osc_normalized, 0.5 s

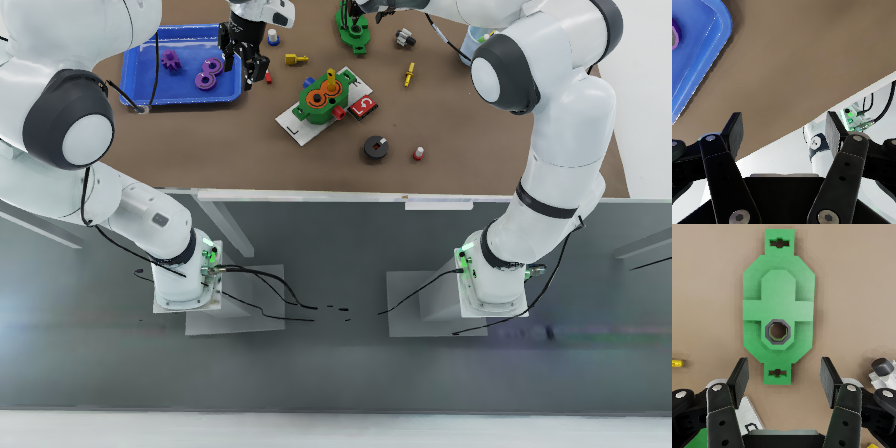R 612 -71 87, 19 22 -96, 25 -95 -18, 66. L 338 240 188, -29 33 -90, -72 -69 -2, 68. Camera -281 14 1001, 31 -1 -95, 1 -100 1

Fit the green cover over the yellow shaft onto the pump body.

[0.012, 0.012, -0.053, -0.005, 0.007, -0.004, -0.50, -0.002, 0.000, 0.000, -0.002, 0.008, -0.002, -0.52]
